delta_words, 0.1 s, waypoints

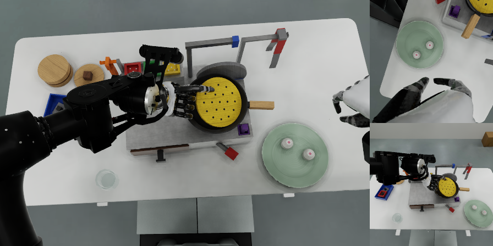R 314 651 218, -17 99 2, -40 -8 91, 7, tips -1 131 190, -1 162 211, -15 120 160, -37 126 155, -58 132 150. L 24 689 299, 89 37 28, -45 84 31, 43, tips 5 98 200, 6 174 213, 18 115 159, 40 119 155, 62 123 151. Camera 861, -4 95 30, 100 4 0

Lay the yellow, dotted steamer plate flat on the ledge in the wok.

R right 0 tipaway 0 close 1t500500500i500500500m500500500l500500500 L near 1 tipaway 0 open 19t500495500i499505499
